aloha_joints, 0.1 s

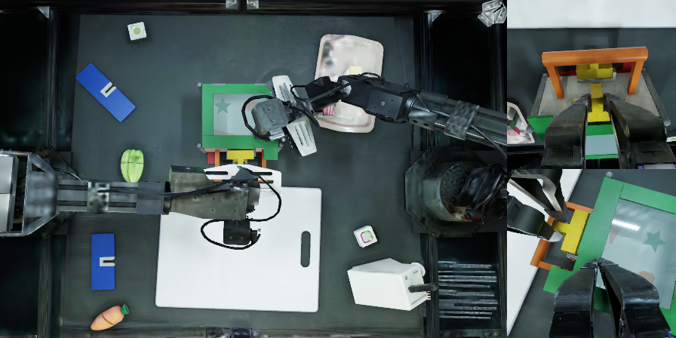R joints -30 5 27 55 39 -88, 115 -34 118, -23 65 -72, 94 34 1, 0. L joints -2 25 -7 17 74 82, 53 2 96, 26 0 -96, 0 100 0, 11. Camera -4 -6 856, 7 -2 -100, 0 -100 2
[-0.028, 0.431, -0.129, 0.289, 1.285, 1.440, 0.18, -0.521, 0.079, 0.479, 0.969, 0.676, -1.534, 0.00]

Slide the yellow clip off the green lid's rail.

[-0.026, 0.411, -0.092, 0.289, 1.269, 1.435, 0.00, -0.523, 0.094, 0.490, 0.961, 0.681, -1.538, 0.00]
